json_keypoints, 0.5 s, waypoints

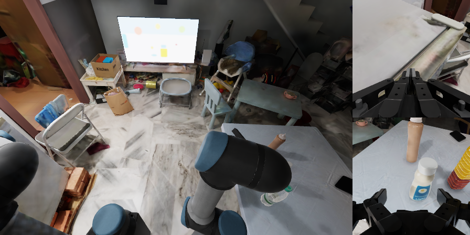R 415 -415 887, 24 -77 -59, -94 -34 7, 85. L 222 998 1033, 47 57 -67, 77 -64 0, 1. Camera -115 -9 1678, 69 2 -72, 5 -100 3
{"right": {"points": [386.6, -322.2, 957.8, 464.5, -396.9, 883.5, 366.2, -433.1, 891.1]}, "left": {"points": [164.6, 929.4, 1112.8, 229.7, 991.5, 1032.7, 213.4, 1004.9, 1032.6]}}

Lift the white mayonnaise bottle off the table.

{"right": {"points": [358.1, -316.4, 943.9, 436.2, -405.1, 887.4, 334.8, -432.2, 887.1]}, "left": {"points": [164.7, 927.9, 1109.9, 229.6, 989.8, 1029.5, 213.9, 1002.9, 1029.5]}}
